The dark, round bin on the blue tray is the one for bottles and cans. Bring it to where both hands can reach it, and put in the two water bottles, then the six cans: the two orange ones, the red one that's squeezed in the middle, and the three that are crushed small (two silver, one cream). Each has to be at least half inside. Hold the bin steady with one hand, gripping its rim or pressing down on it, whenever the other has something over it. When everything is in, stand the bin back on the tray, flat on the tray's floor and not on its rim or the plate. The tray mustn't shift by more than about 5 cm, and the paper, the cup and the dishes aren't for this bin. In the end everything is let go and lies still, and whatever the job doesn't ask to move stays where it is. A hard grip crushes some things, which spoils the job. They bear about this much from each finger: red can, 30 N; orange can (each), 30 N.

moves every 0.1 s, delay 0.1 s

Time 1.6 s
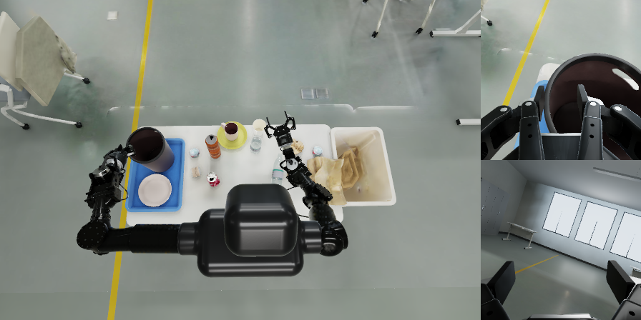C573 R543768395468477592591467523089e580749287 L364768350487564575403508477041e387707247

L496522509499498498500
L504515509
L504505504
L502499502
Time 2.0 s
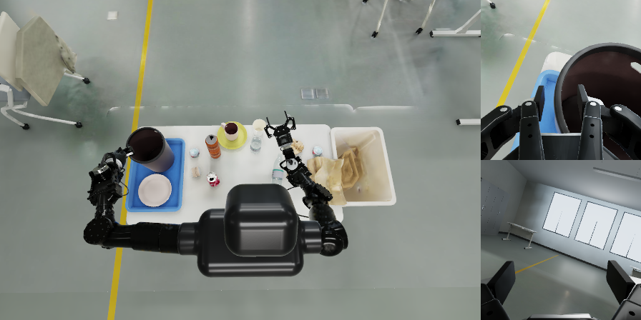C573 R543768395468477592591467523089e580749287 L362775351487568572404510473041e388713251

hold
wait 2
L499513504
L497526508
L499529510
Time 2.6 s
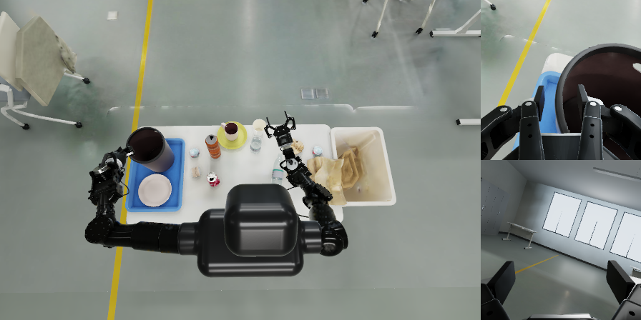C573 R543768395468477592591467523089e580749287 L361778352486568572404509473041e388715252

L501524512
L502513508501500499460
L503504504501500499460
L501499502500500500472
